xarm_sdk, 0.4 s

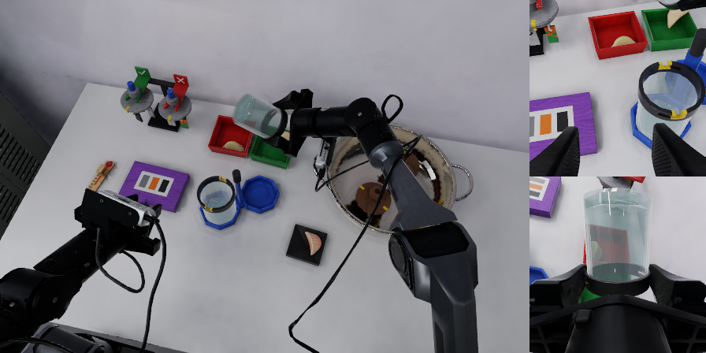R 520 71 111, 24 77 -59, 95 -7 30, 77. L 241 244 199, 82 -18 -55, -22 -98 -1, 39. Camera 22 -10 796, 47 10 -88, 20 -98 0
right.set_servo_cartesian([519.8, 70.9, 110.6, 153.2, -48.7, 106.3])
right.set_gripper_position(654)
left.set_servo_cartesian([241.5, 244.2, 198.9, -179.4, -56.9, -13.3])
left.set_gripper_position(333)

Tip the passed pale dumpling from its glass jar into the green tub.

right.set_servo_cartesian([523.1, 67.6, 122.2, 152.6, -50.1, 105.9])
right.set_gripper_position(309)
left.set_servo_cartesian([241.4, 244.2, 199.2, -179.4, -57.0, -13.4])
left.set_gripper_position(341)
